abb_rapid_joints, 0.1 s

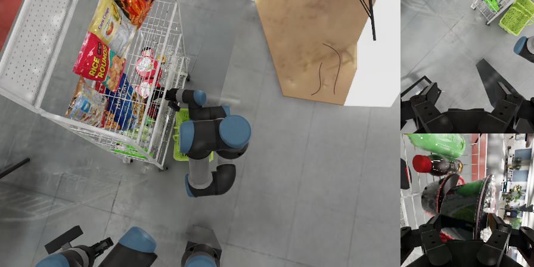R joints -251 111 -96 -143 -30 -138, 451 -491 -382, 92 0 -40, 40 0 92, 68. L joints -205 -117 115 -89 -90 18, 330 246 296, 0 0 -100, -68 -74 0, 85. Camera 61 18 1297, 5 -20 -98, -97 -25 0
T_ROB_R: MoveAbsJ [-251.0,111.4,-96.2,-142.9,-30.1,-138.3], vmax, fine, tool0;
T_ROB_R: g_MoveTo 68.0;
T_ROB_L: MoveAbsJ [-204.8,-116.7,115.5,-88.8,-90.0,17.9], vmax, fine, tool0;
T_ROB_L: g_MoveTo 85.0;

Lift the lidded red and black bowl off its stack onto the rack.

T_ROB_R: MoveAbsJ [-257.0,114.6,-102.5,-133.9,-30.7,-146.4], vmax, fine, tool0;
T_ROB_R: g_MoveTo 57.6;
